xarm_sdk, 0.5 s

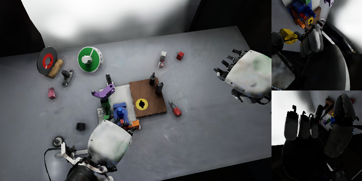R 412 -287 191, 11 29 -95, -79 -55 -26, 34, tips 43 104 69, 46 44 74, 27 74 4, 40 74 -9, 51 73 -27. L 300 60 96, -20 -47 -86, 81 -58 13, 30, tips 35 -101 70, 35 -44 71, 12 -75 5, 24 -77 -10, 38 -77 -26. Camera 224 18 640, 42 -7 -90, -16 -99 0
right.set_servo_cartesian([412.5, -287.1, 190.5, -164.5, 9.8, -52.4])
right.set_gripper_position(303)
right.move_thumb(43.0, 103.6, 69.2)
right.move_index(45.6, 44.1, 74.3)
right.move_middle(26.8, 74.3, 4.5)
right.move_ring(40.2, 74.3, -9.0)
right.move_little(51.4, 72.9, -27.0)
left.set_servo_cartesian([300.4, 60.1, 96.2, 171.4, 29.7, 50.0])
left.set_gripper_position(269)
left.move_thumb(35.4, -100.9, 69.7)
left.move_index(35.0, -44.4, 71.1)
left.move_middle(12.3, -74.6, 4.9)
left.move_ring(24.2, -76.5, -9.6)
left.move_little(38.0, -77.5, -25.9)

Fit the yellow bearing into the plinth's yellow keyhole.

right.set_servo_cartesian([412.6, -287.0, 190.6, -164.5, 9.7, -52.4])
right.set_gripper_position(355)
right.move_thumb(43.0, 103.1, 69.1)
left.set_servo_cartesian([355.3, 36.5, 119.4, 176.2, 36.2, 37.7])
left.set_gripper_position(0)
left.move_thumb(35.4, -101.1, 69.7)
left.move_index(35.0, -44.3, 71.1)
